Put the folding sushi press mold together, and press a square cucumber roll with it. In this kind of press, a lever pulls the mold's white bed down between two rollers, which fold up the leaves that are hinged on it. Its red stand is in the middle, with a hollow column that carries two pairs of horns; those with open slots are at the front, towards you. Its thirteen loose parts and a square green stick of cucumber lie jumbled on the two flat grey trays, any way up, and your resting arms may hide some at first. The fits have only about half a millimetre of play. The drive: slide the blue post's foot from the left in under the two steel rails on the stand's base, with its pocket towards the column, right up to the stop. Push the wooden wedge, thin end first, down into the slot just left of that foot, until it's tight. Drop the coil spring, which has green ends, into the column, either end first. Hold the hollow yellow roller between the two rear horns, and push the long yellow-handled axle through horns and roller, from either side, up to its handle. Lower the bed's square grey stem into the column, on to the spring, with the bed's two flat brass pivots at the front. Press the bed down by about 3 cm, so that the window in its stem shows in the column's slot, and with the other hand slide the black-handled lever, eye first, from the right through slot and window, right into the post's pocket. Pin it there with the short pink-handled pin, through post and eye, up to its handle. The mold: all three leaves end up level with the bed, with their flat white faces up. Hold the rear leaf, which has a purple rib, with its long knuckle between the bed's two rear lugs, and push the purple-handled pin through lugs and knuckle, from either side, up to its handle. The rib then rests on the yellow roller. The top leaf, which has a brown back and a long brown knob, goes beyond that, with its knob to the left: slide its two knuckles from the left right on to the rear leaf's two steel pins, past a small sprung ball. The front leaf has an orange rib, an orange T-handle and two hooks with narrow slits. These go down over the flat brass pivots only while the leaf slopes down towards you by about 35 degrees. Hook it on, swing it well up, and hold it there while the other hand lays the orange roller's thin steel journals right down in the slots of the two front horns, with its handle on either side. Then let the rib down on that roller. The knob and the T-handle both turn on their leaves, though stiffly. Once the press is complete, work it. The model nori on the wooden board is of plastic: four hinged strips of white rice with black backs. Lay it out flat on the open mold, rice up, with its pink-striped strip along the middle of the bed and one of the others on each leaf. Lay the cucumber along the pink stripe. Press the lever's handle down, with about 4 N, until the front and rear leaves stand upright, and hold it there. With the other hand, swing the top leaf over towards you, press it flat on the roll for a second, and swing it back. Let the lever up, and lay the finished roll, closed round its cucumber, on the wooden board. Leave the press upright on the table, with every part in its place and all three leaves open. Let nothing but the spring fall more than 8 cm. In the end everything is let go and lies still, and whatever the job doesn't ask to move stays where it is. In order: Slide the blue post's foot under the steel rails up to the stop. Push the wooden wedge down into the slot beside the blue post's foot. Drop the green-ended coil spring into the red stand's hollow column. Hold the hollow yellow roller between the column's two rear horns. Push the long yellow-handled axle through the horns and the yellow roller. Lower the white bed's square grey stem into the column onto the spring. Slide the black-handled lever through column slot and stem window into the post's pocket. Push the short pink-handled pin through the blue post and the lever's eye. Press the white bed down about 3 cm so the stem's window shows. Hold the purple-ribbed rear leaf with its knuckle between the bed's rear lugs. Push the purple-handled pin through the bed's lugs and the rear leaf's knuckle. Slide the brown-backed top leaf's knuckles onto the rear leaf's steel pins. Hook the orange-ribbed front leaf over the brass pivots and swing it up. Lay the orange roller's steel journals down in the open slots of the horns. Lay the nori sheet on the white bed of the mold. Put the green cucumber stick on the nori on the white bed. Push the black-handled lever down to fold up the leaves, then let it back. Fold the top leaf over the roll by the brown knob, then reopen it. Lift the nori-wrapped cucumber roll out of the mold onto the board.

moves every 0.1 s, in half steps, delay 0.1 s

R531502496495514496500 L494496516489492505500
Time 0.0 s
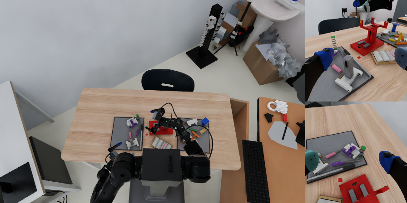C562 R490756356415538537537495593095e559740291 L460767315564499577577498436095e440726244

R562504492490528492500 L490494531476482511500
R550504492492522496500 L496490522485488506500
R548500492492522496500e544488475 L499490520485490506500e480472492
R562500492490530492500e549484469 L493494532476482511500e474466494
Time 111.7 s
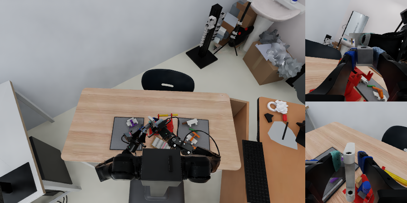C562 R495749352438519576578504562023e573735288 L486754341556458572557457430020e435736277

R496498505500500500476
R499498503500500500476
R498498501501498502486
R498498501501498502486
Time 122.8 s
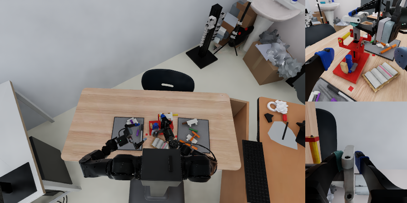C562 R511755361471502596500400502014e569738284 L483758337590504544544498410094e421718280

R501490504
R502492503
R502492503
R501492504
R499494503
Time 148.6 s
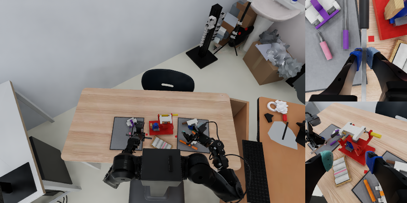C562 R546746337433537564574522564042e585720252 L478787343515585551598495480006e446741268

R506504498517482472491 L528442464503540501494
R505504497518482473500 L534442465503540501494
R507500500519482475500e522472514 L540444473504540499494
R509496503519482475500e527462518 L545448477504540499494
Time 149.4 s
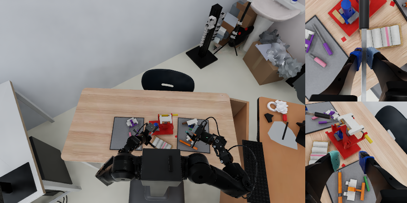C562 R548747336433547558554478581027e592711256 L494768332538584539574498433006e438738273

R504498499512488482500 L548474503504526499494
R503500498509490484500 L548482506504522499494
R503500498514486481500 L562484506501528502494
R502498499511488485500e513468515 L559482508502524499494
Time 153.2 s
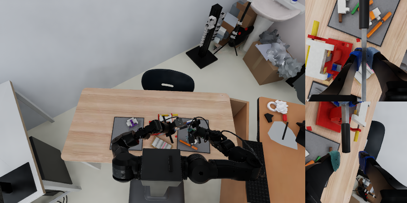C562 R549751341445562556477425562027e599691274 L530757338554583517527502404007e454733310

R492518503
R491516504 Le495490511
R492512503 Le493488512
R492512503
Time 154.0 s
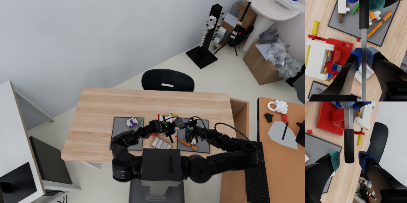C562 R546756343445564554477426563021e598686286 L530757338554583517527502404007e453732311

R497500499500500500486e496490512 L500500500500500500514
R497500499500498500486 L501498502500500500512
R497500499500498500486 L501500502500500500509
hold
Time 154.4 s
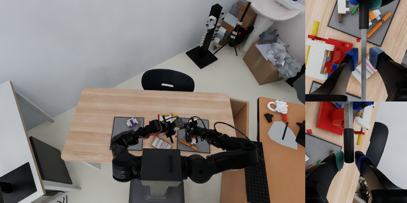C562 R546756343445563555477426563015e597685287 L530757338554583517527502404017e453731311

hold
hold
hold
hold
hold
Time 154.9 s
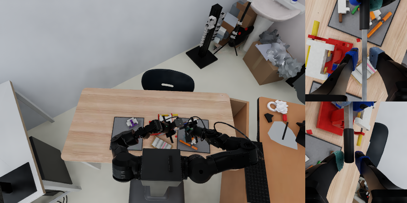C562 R546756343445564554476426563015e597686287 L530757338554583517527502404017e453731311

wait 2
R527510489500502500490 L493488497
R553522478499504503490 L487476495
R570528474498508504490 L485466496
R568538485497510499490 L473466504504494499500
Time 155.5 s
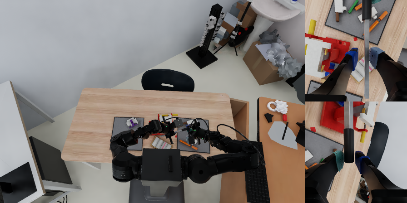C562 R551758340444563554478426563014e598687284 L529755336554583515527500404018e452731311

R563542500498512501490 L467470498502490499500
R562550502496510501490 L462472497500486500500e462478502
R542532501496506498490 L478482496500492500500e470476506
R534534508497506499490e487502552 L477492501503488501500
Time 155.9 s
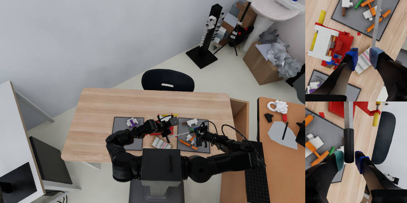C562 R563766339447563557483427566014e597688286 L522750336552583519534501406018e447728311

R537544518498508504490e475510580 L468498500502480499500
R551558514491508494490 L458500502500476500500
R533536502492504491490 L474502498500486500500
R511516495495496493490e475498541 L492500498e487488502
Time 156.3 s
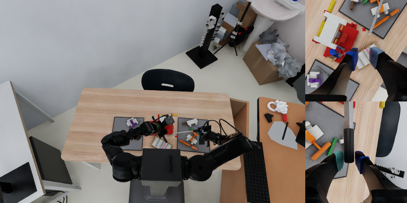C562 R570773343450564559488428568014e593689300 L517749337549583526546501411018e442726309

R502504496e490500517 Le492488506
R501504497
R503502498 L501496502
R502502499
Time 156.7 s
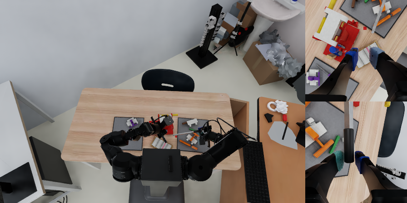C562 R571774343451565558487429569014e590689304 L516750337548583527547501412018e441725309

hold
hold
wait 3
R499514503493508493490 L483512500500490500511
R499514503493508493490 L481514501500490500511
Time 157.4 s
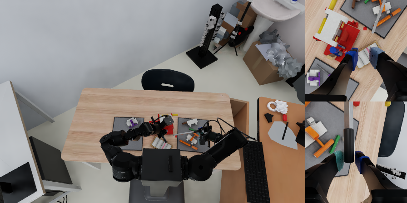C562 R572774343453566558487429569014e590689304 L515750337549583528548502412020e441725309

R492506498 L489512495497496502506
R498502497 L501504494
L502504496
L502504496
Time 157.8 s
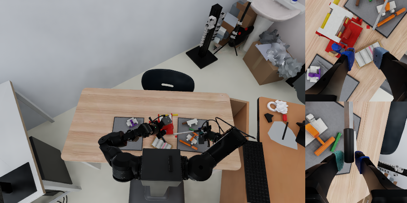C562 R571775343455568558487430571014e589689306 L514751337547583530551502414028e439725308

L501502497
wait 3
L494504502500496500500
L494504502
L497504499
hold
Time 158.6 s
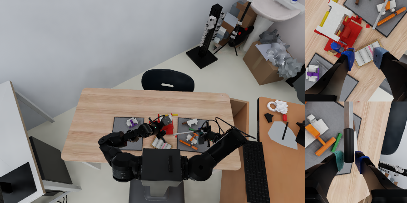C562 R571776343455568558487431571014e589689306 L513751337547583530552502415028e439725308

hold
hold
R504498502e502498499
R515492504501500497490e504494495
R530484509504502495490e508488487
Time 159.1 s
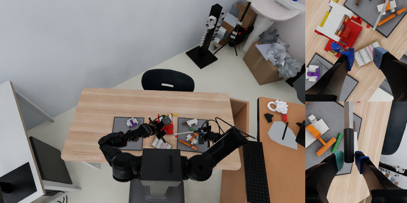C562 R571776343455569557487432572014e589688305 L513751337547583530552502415028e439726308

R549474515508506490490e514482478
R566468515508508487490e517478469
R577460513510510486490e518476463
R584456510510512486490e521476456
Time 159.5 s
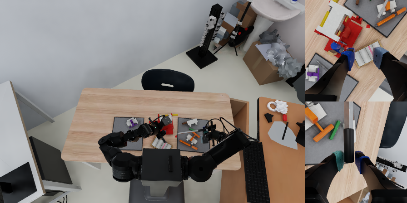C562 R580772344461570560484431571014e591685301 L513751337547583530552502415028e439726308

R587458503508512487490e521480449
R588458498509514489490e522486444
R587464489509518489490e520492438
R580472482507518493490e519502436
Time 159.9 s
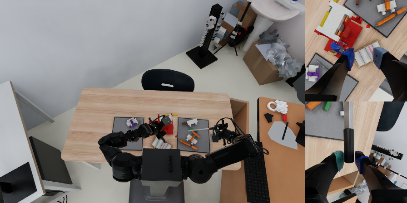C562 R596764343472570565483430569014e595682291 L513751337547583530552502415028e439726308

R572482478505518497490e516512435
R560490478504518499490e513522438
R545504477505518504490e509532443
R528516481505516507490e507542449
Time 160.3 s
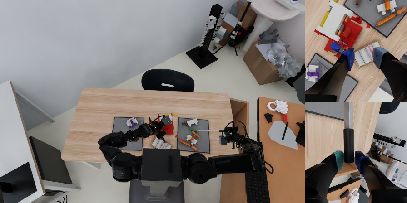C562 R609762338481570569490429570014e598684280 L513751337547583530552502415028e439726308

R511526488502512511490e503550459
R493532500502508513490e499556470
R479538512503504515490e495560482
R464540522501502516490e493562493
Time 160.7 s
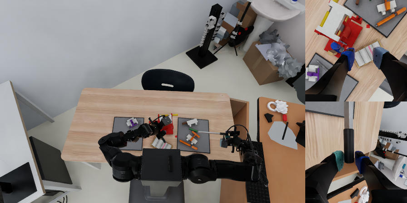C562 R610769335481570569499429571014e599694272 L513751337547583530552502415028e439726308

R452538533501498516490e489560505
R444530546503494515490e489556515
R438526552503490515490e485552525
R435518557503488512490e484546530
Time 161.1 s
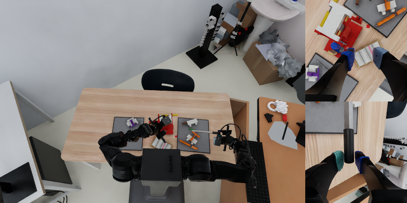C562 R600777340472568568504430572014e597705273 L513751337547583530552502415028e439726308

R437512557502488511490e484540533
R439504556503486508490e485532535
R445498554503486505490e485526535
R452496547503488505490e487520533
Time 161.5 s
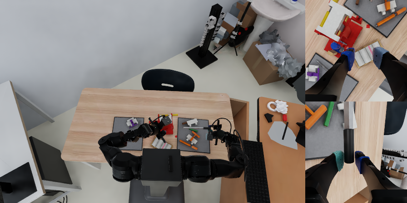C562 R587780350461566564501431572014e594713279 L513751337547583530552502415028e439726308

R462494540502492503490e489514527
R471494529503494501490e492508520
R483494521e495506513
R492496510e496504508
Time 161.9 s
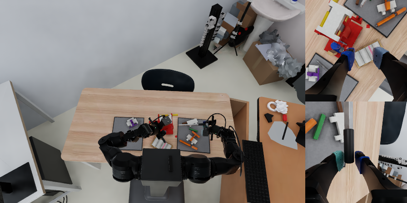C562 R581779356457565562497430571014e592715283 L513751337547583530552502415028e439726308

R496498508
R497498507
R496498505
R499496506
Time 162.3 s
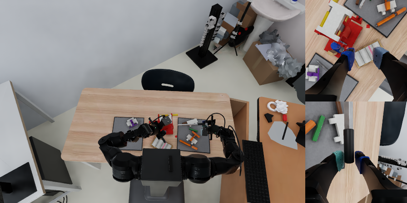C562 R580779356456565562497430571014e592715284 L513751337547583530552502415028e439726308

R499498506
R498498504
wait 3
R485522513501498502490 L497502499
R470546523 L496502501500498500500
R462550526 L496504501
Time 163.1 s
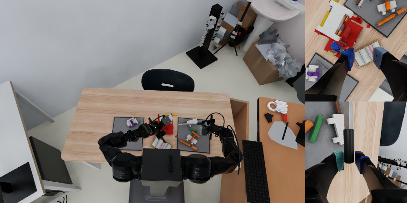C562 R578782358456564563497429571014e590718286 L513752337547583530552502415028e438726307

R469548519499500503490 L475520505499482498500
R473546521 L452536508497468499500
R471534510 L442546508497464502500
R470514501 L445542511498464501500
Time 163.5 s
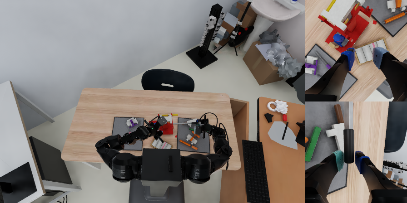C562 R571791363455563563498429570014e583725292 L506757338542583536565501424028e435726302

R483504497 L444544510497464499500
R493504493 L442546511498464501500
R501504494 L440548512497464502500
R501504494 L441546509494464502500
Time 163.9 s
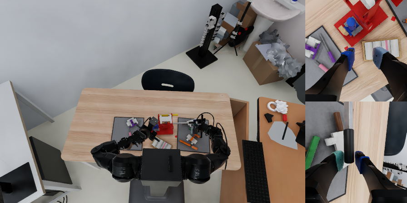C562 R568791364455563563498428570014e582726293 L496765340532584545581500442028e431727294

R501504494 L439546510496462501500e500518454
R501504494 L441546509496462501500e507524449
R501502494 L444548507496462501500
L446546510497464499500
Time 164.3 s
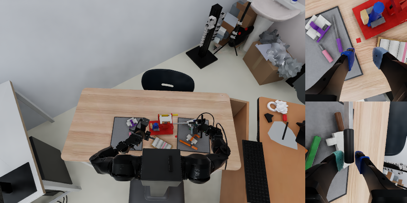C562 R568792363455563563498429570014e582726293 L484774342519585549594499465028e430730286

L445548508497464499500
L442548508496462501500e525528459
L466530504496476501500e527528465
L471528503497480499500
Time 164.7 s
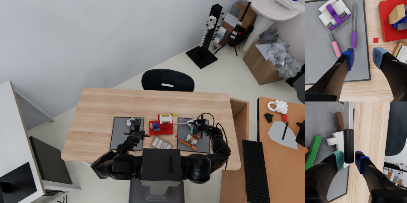C562 R568792363455563563498429570014e582726293 L474782344507585552599499488028e432733280

L469528504497478499500
L463530503496476501500
L478520503497486499500e527522476
L485518506500492500500e535524476
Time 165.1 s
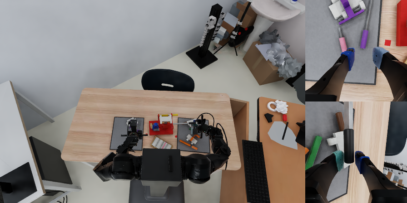C562 R568792363455563563498429570014e582726292 L468787345500586551600499501028e435736276

L489522505499490498500
L487520506497492499500
L491516508499494498500
L492512510500494500500e529516490
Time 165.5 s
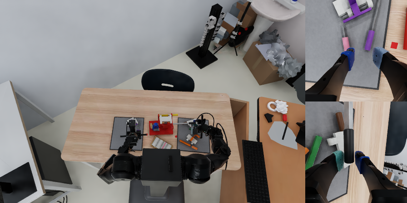C562 R568792363455563563498429570014e582726292 L466791346497587550600499506028e440739274

L493512507e535518488
L492516503499492498500
L491518501497494499500
L496510501
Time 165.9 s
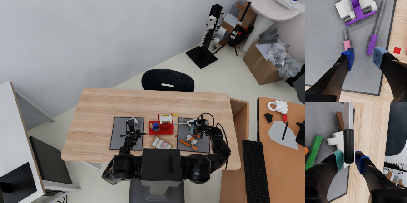C562 R568792363455563563498429570014e582726292 L465793347496586551600499509028e444741272

L497502502
L499498503
L499498503
hold
L498500504e509504499
Le511504498
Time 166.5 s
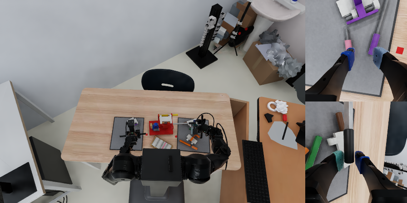C562 R568792363455563563498429570014e582726292 L464793348496586550600499510028e445741272

hold
L501504497
hold
hold
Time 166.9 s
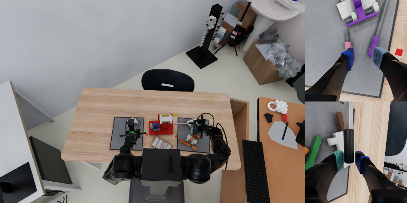C562 R568792363455563563498429570014e582726292 L464793348496586551599499510028e446742272

hold
hold
hold
L510504508499502498500
L518508516497504499500
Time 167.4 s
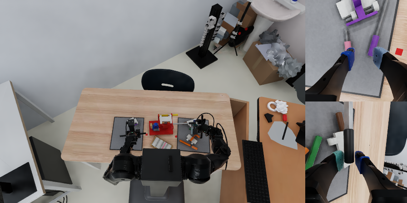C562 R568792363455563563498429570014e582726292 L464794348496587550599499510028e446742272

L503518512500498500500
L486524507503490501500
L487528506500492500500e528510498
L497524514e529510507
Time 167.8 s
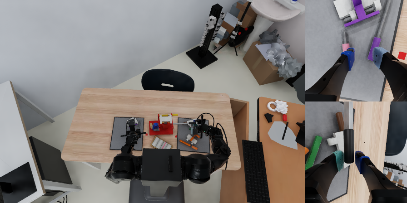C562 R568792363455563563498429570014e582726292 L464798349495587549599499512028e449743274

L500518514
L497514514
L500500517504500499472
L501498509502500499472
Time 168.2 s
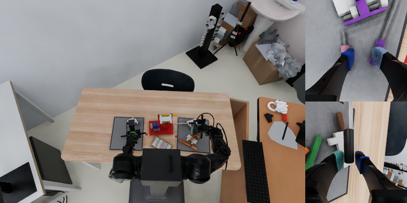C562 R568792363455563563498429570014e582726292 L464802350494587548599499513022e452745275

L496482505501500502485
L493468505
L496444508
L498432508e495498493
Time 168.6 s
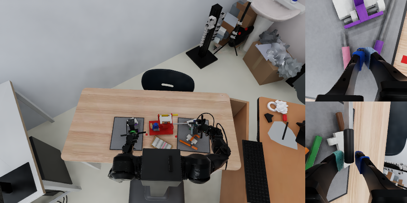C562 R568792363455563563498429570014e582726292 L464799351495588548599499513000e451744275

L500454507e503502493
L502482506
L503498501
hold
